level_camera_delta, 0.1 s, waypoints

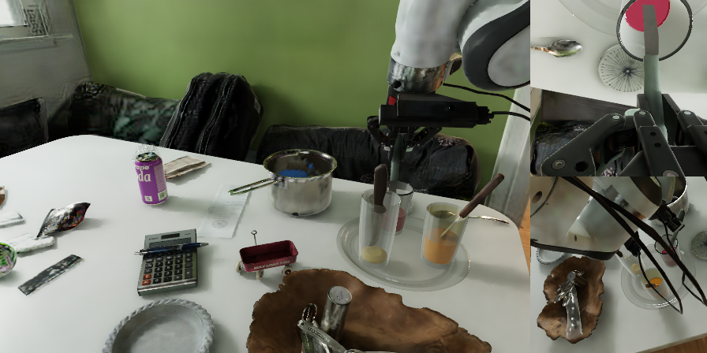R 259 269 655, 8 93 36, -98 0 21, 19. Camera 428, -1 43 90, 100 3 0

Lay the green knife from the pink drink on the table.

R505432517500501500481
